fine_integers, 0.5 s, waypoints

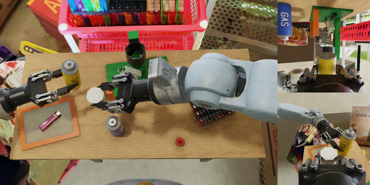R 349 105 746, 9 85 -52, 99 -12 -3, 41. L 423 180 699, 33 -94 -1, 94 33 1, 44. Camera 136 -29 1364, 34 4 -94, -1 -100 -4
34923,10469,74555,-17162,-14955,-9308,4084,42261,17953,69888,9627,13540,-9476,4383

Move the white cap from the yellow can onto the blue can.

31993,8480,68852,-17234,-15539,-9128,0,42262,17952,69901,9628,13556,-9474,0
